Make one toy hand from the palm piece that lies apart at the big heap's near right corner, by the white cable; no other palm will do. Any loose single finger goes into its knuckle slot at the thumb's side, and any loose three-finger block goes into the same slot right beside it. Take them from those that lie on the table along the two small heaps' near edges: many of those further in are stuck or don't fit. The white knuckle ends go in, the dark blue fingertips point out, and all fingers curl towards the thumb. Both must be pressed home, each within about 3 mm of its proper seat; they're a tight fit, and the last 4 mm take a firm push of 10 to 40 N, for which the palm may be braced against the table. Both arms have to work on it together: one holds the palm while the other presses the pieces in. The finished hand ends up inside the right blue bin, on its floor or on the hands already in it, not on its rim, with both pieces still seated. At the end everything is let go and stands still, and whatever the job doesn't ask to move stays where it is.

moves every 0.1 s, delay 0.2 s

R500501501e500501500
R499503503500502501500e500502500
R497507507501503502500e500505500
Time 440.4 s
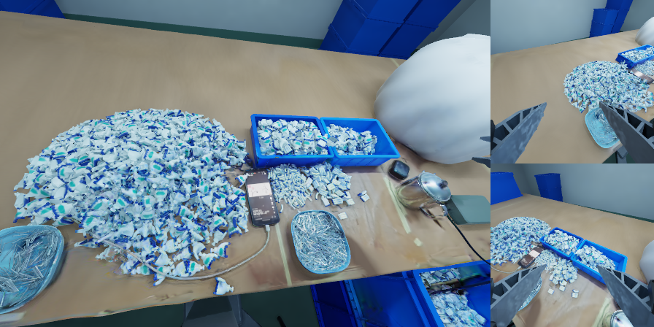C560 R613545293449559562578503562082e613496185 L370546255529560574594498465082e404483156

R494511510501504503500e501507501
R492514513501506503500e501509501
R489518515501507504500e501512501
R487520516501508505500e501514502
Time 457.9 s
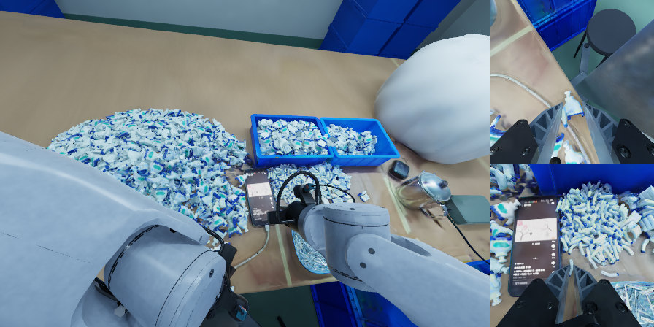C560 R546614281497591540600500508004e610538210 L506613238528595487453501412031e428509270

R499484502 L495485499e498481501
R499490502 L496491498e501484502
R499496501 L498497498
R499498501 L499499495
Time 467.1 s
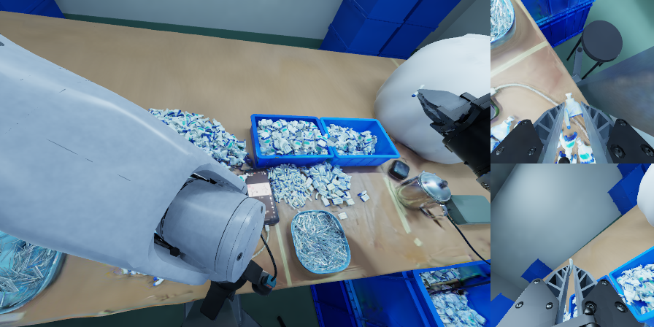C560 R589534315480508598573568509004e598531175 L513608241522594474453487413025e440501274

R503500499
hold
hold
hold
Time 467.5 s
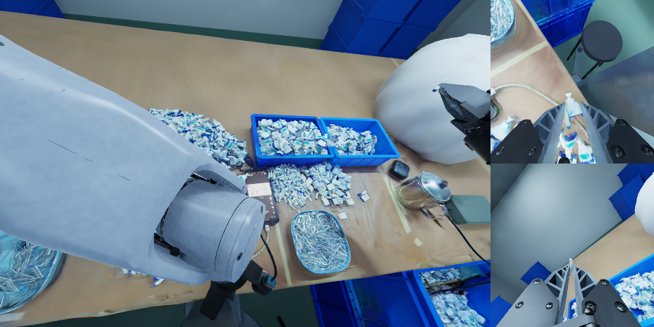C560 R591533315481507598574567509004e597530174 L513608241522594474453487413025e440501274

L505499504500499499490e501500500
L517496514500496497490e504500501
L535491528500491494490e508500501
L552484541500487490490e512501502
L566475554499484486490e515501502
L576464563498481483490e517502502
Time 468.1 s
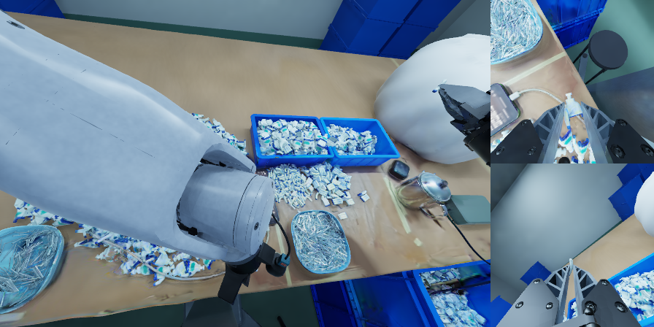C560 R591533315481507598574567509004e597530174 L529603254536590476466489407025e443501274

L581451571498479480490e519502502
L582438576497478477490e520502502
L577427580496477475490e521502501
L568419580495478473490e520502501
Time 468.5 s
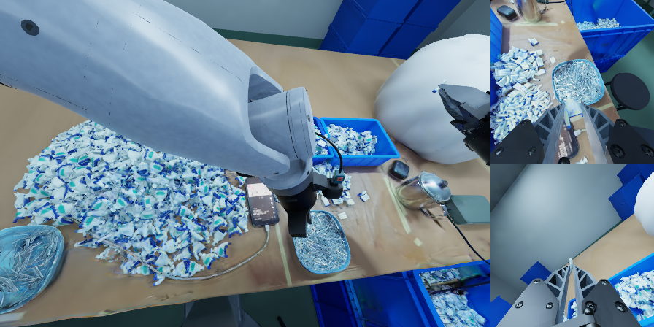C560 R591533315481507598574567509004e597530174 L558584279563577486490491401025e449501275

L556415578494479473490e520502500
L541418574494480475490e518502500
L528425566495482477490e516502499
L517437555495485480490e513502499
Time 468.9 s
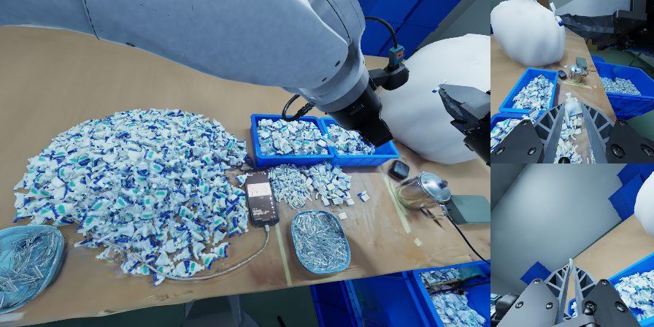C560 R591533315481507598574567509004e597530174 L581549311589546505515480403025e456501275

L509454541496489485490e510501499
L504474524498493491490e506501499
L502491509499497497490e503501500
L501499502
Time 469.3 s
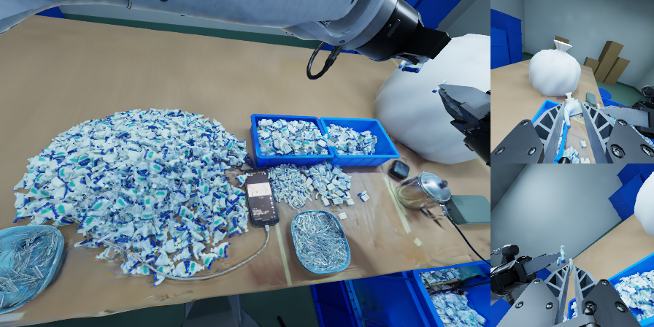C560 R591533315481507598574567509004e597530174 L586529328595526518525470408025e460502275

hold
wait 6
R490503510502499502498e505506510
R470506528504496504498e514515529
R463505532504494504498e516516535
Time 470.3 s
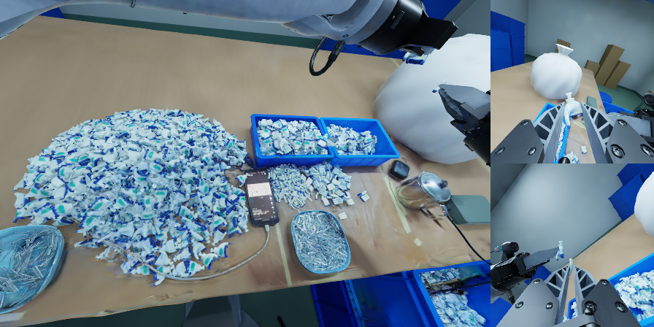C560 R589534318480505598572568511004e599532177 L586529329595526518526470408025e460502275

R477499518502496501498e509509521
R494498506
R498499501
hold
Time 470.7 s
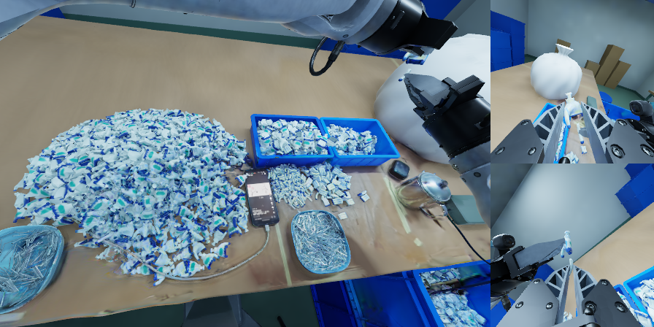C560 R582535324477503597570570515004e601535183 L586529329595526518526470408025e460502275

hold
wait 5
R500499502502500500498e500502502
R499499504504500499498e499505504
R499501505503501499498e499506505
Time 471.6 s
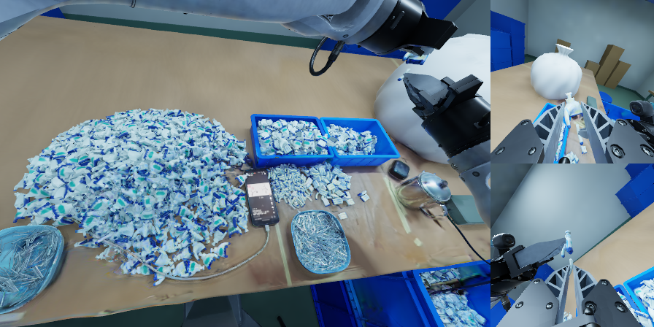C560 R581535324476502597571569516004e601536184 L586529329595526518526470408025e460502275

R500501503e499503503
hold
hold
hold
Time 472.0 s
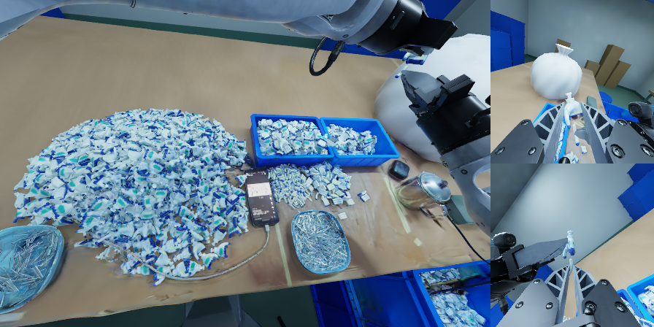C560 R581535325477499597571568518004e601537185 L586529329595526518526470408025e460502275

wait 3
R502498502501499500498
R503497504
R504495505
R503493505
R504493506
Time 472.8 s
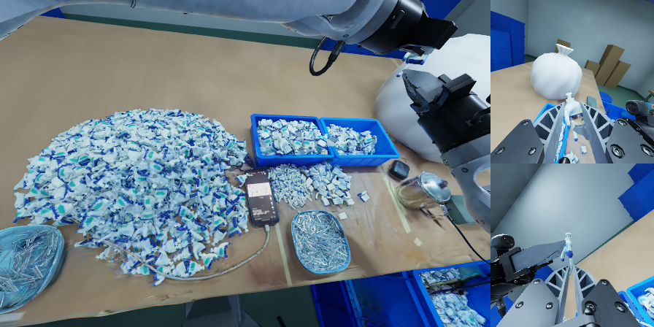C560 R581534326476499597571568519004e602537186 L586529329595526518526470408025e461502275

R504493506
R504494504
R504495502 L500502497
R504496501 L500502497
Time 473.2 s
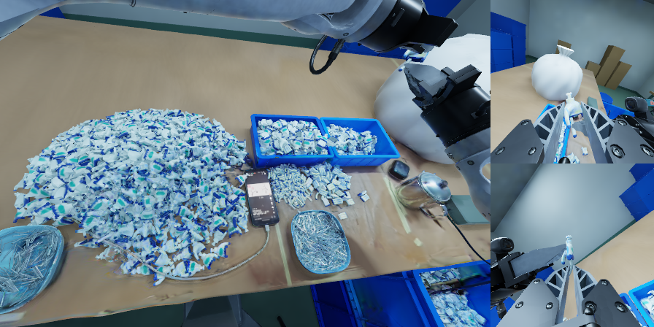C560 R582533328475499597571568519004e603537188 L586528330595525519527470409025e461502275

R504497501 L501502497
R503497501 L501502497
R503497501 L500502497
R503497501 L500502497
R503497501 L500502497
R503497501 L501502497
R503497501 L501502497
R503497501 L500502497
R503497501 L500502497
R503497501 L501502497
R503498500 L501502497
R502500499 L500502497
R502500499 L500502497
R501500498 L500502497
R501501498 L501502498
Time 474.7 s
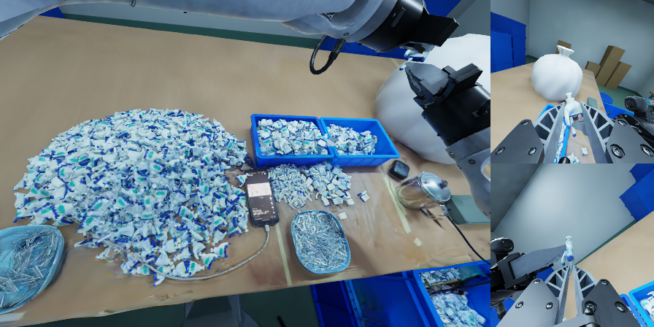C560 R582533328475499597571568519004e603537188 L586528329595525519527470409025e461502275

L500502498
hold
L500501499500501500514
L501501499500501500508
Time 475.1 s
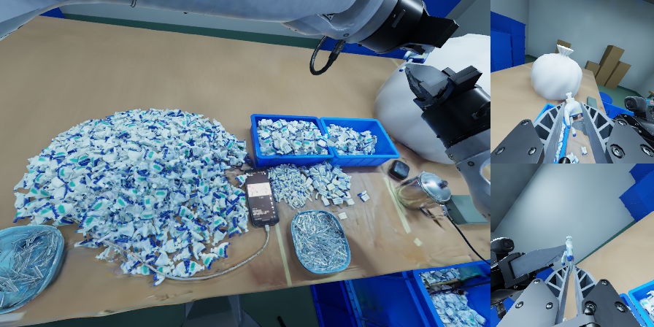C560 R582533328476499597571568519004e603537187 L586528329595525519526470408025e461502275

L500501500500500500505
R498502499 L500497503
R498501499 L500497502
R499501500 L500498502
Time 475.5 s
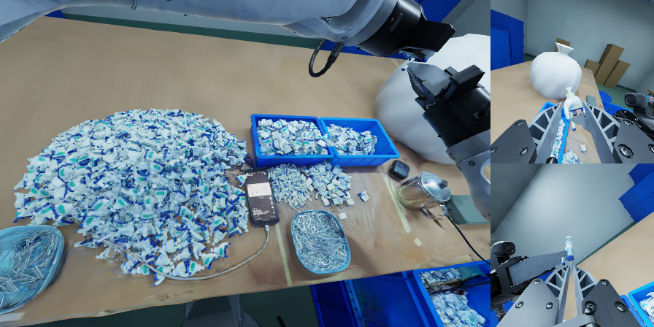C560 R583533328477498597571568519004e603537187 L586529328595526518526469408033e461502275

L502498502
L503498501
L504499500
L503499501
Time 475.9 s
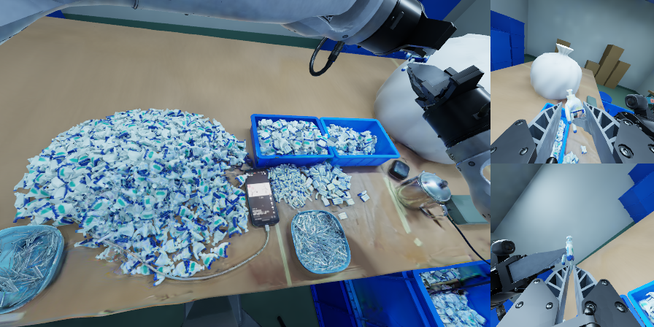C560 R583533328477498597571568518004e602537187 L587529329595526518526469408033e461502275

L502499500
hold
hold
hold
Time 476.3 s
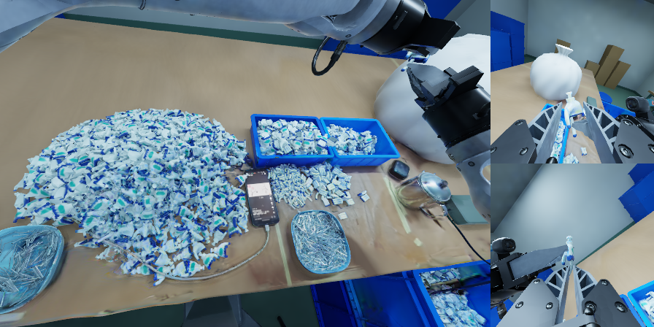C560 R582533328476498597571568518004e602537187 L587529329595526518526470408033e463502275

L502500500
L504500501
L503500500
hold
L500500500500500500490
L500500501500500500490
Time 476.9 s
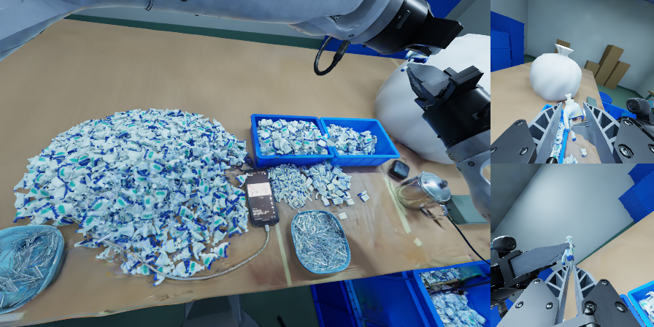C560 R582533328476498597571568518004e602537187 L588529329595526518526470408033e463502275

L500500501500500500495
hold
hold
hold
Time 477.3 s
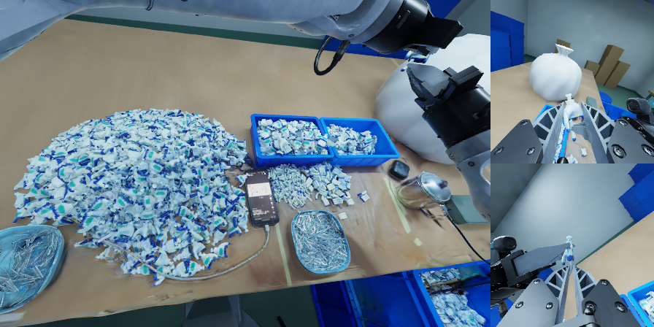C560 R582533328476498597571568518004e603537187 L588529329595526518526470408026e463502275

L500500500500500500475
L500500500500500500475
L500500500500500500476
L500500500500500500476
L500500500500500500476
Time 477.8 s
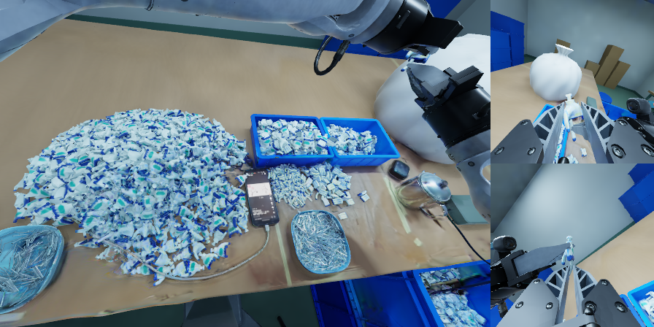C560 R582533328476498597571568518004e603537187 L588529329595526518526470408025e463502274

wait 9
R500500500500500500514
R500500500500500500508
hold
hold
hold
hold
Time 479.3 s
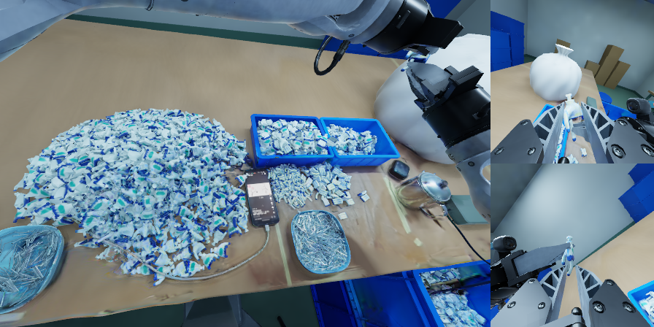C560 R582533327476498597571568519012e602537187 L588529329595526518526470408025e463502274

R500500498
R500500496
R501501495
R502501495
R501500496
R501500496500500500510
R501501496500500500510
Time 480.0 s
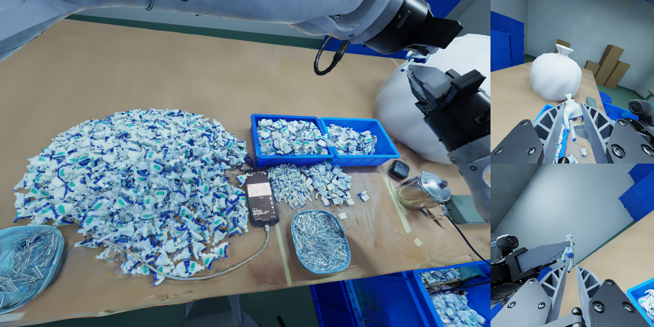C560 R583533326476498597571568519012e602537185 L588529329595526518526470408025e463502274

R501502496500501500506
R500501495
R501501495
R501501496
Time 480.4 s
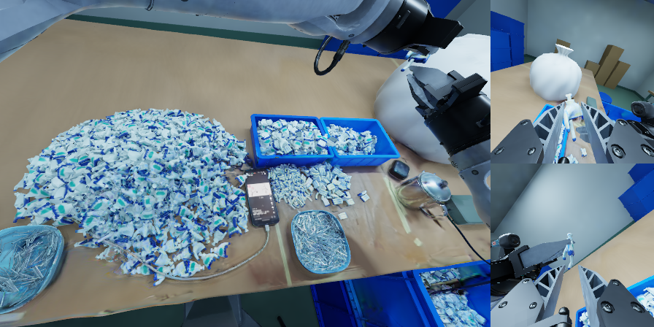C560 R582534324476499597571568518020e601536184 L588529329595526518526470408025e463502274

R501501496
R501500498
R502499499
R502499500
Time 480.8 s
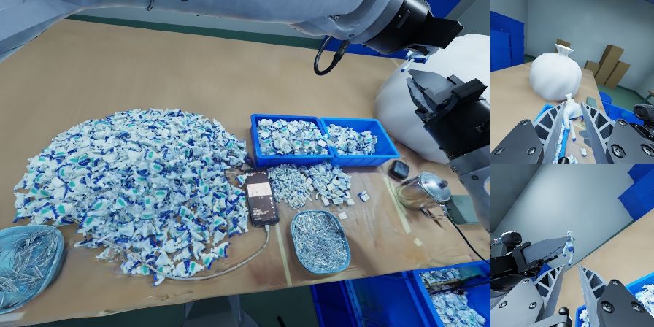C560 R582534323476499597571568518020e600536183 L588529329595526518526470408025e463502274

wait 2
R503502501e501499500
R509510504496503501500e506494503
R517522508490505502500e513488506
R522532511485507503500e519482511
R528543511480509503500e523477516
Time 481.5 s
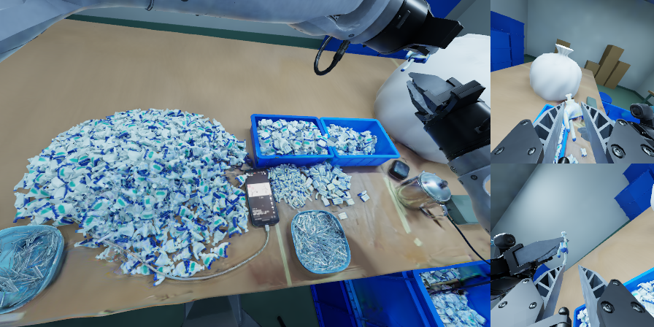C560 R588540325482507598569572507020e604532185 L588529329595526518526470408025e463502274

R530552509477510503500e525472520
R533559505474512502500e526469526
R531565498470512501500e525468531
R528566490468512501500e523468535
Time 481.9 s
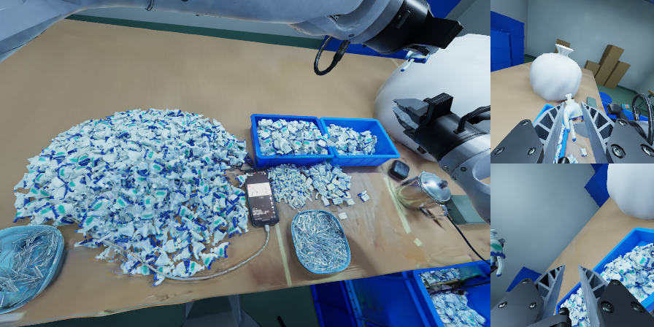C560 R600560328496536593563573475020e612523192 L588529329595526518526470408025e463502274

R525564481467513500500e519469539
R520560473466512499500e515471542
R514554467467511499500e511475543
R510545464469510498500e507479542
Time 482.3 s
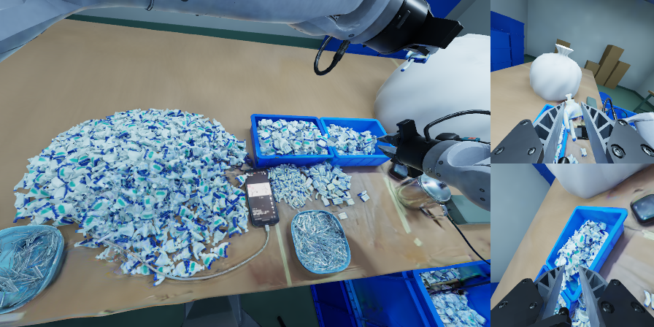C560 R611588319511576564551551431020e619512206 L588529329595526518526470408025e463502274

R505536462471508498500e504483540
R501526465474507498500e501487536
R498519469478506498500e499491530
R497512478484504498500e498494523
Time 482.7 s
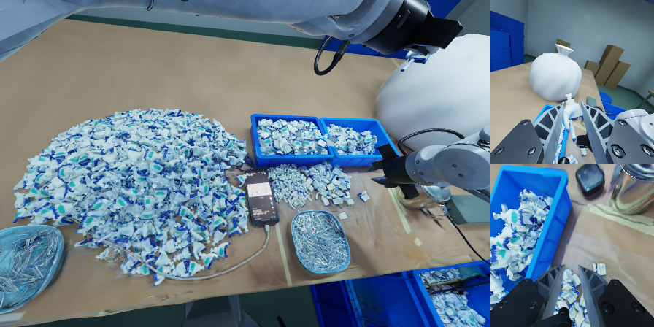C560 R613604301518596519538511408020e622504221 L588529329595526518526470408025e463502274

R498506487491502499500e499496513
R500501497e500498505
hold
hold
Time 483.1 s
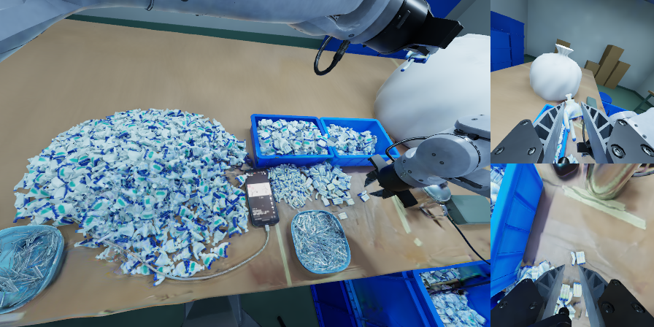C560 R612607296520598508535500407020e621503227 L588529329595526518526470408025e463502274

hold
hold
R501504500500499500495
R502508500500498500495
R502510499
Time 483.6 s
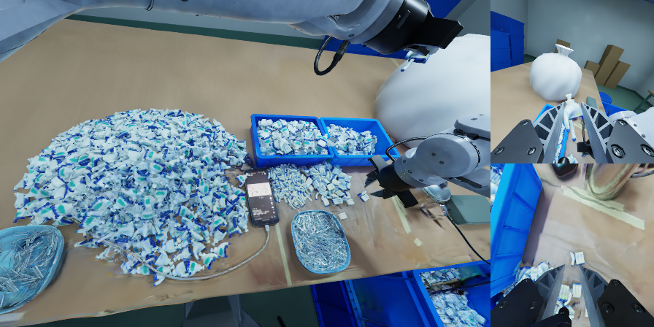C560 R613607296520598508536500407018e621502228 L588529329595526518526470408025e463502274

R502509498500498500500
R502506499
R502506499
R501506500
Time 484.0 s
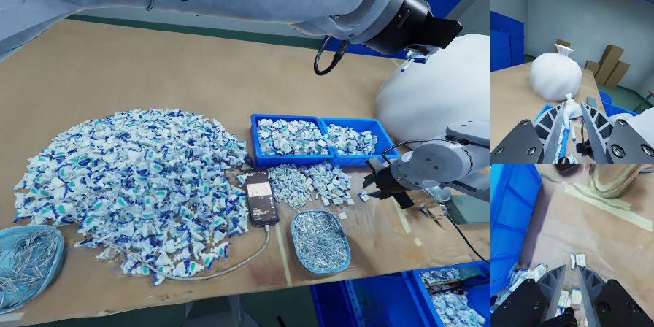C560 R613610296520598509538501407017e621502230 L588529329595526518526470408025e463502274

R501506499
R501506499
R502506500
R502505500
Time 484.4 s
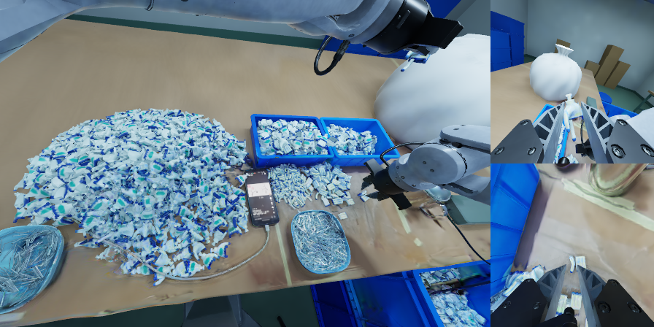C560 R614612296519598509538501408017e621502231 L588529329595526518526470408025e463502274

R501504500
R500502499
hold
R500500499500500500492
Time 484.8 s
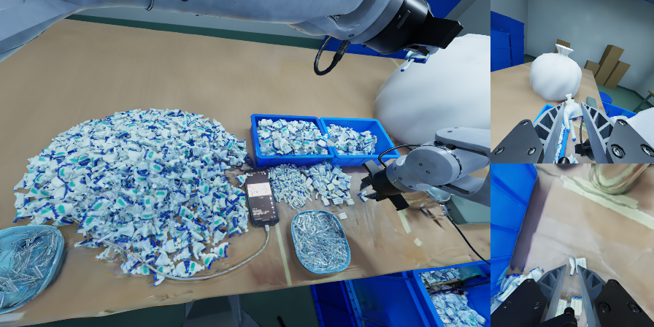C560 R614614296519598509538501408017e621502232 L588529329595526518526470408025e463502274

R501500500500500500492
hold
hold
hold
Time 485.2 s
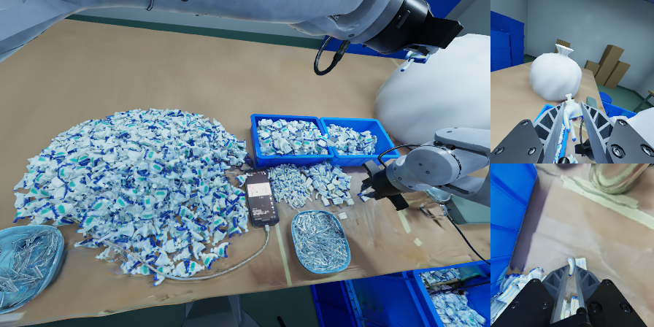C560 R614614296519598509538501408008e621502232 L588529329595526518526470408025e463502274

hold
R500500500500500500492
R500500500500500500492
hold
hold
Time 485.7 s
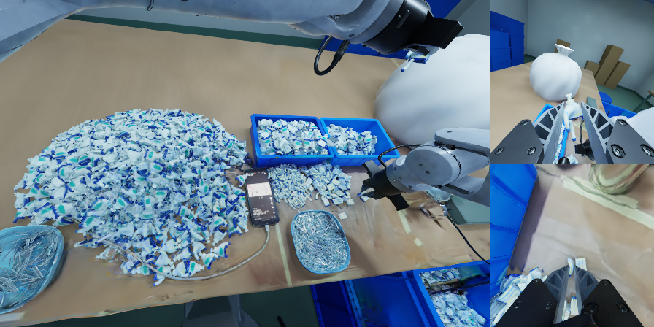C560 R614614296519598509538501408005e620502233 L588529329595526518526470408025e463502274

hold
R499500501
R498500503
R498499504
R497499504
R497499504
R497500505
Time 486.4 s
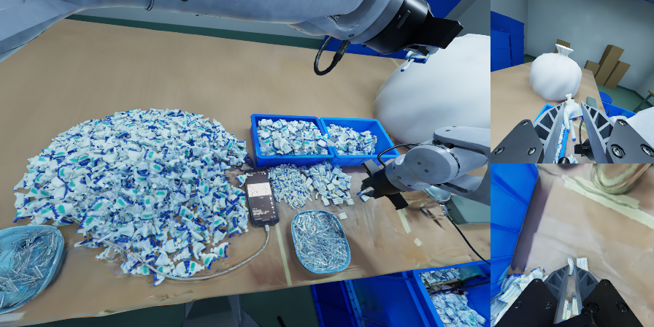C560 R613614297519598508538500408005e620501234 L588529329595526518526470408025e463502274

R498500506
R498500505
R499501502
hold
